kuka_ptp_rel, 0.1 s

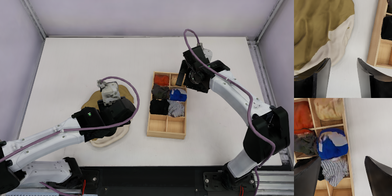R joints 27 92 78 -45 15 37, 351 -155 148, 55 -2 -83, -21 -97 -12, 71. L joints -59 65 54 -46 -40 -57, 211 123 165, 77 -2 -64, 11 -98 16, 40. Camera -171 13 947, 50 1 -87, 2 -100 0

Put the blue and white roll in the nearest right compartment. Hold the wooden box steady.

R: PTP_REL {A1 0.21, A2 1.84, A3 0.56, A4 -0.16, A5 -0.18, A6 -0.37}
R: GRIP(70.5)
L: PTP_REL {A1 -1.33, A2 1.78, A3 0.30, A4 1.50, A5 -1.30, A6 0.33}
L: GRIP(39.7)
